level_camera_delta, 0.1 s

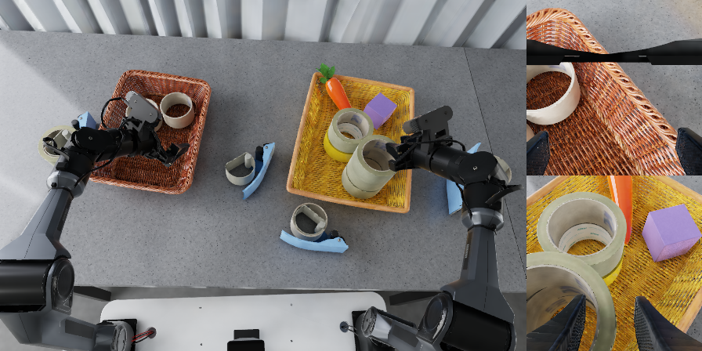R 326 700 387, -30 71 64, 90 -1 44, 34. L -190 754 429, 49 68 55, 75 0 -66, 94. Camera 868, 4 92 40, 100 -4 0

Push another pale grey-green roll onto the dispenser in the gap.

R498509499498500500501 L532514468498505500501
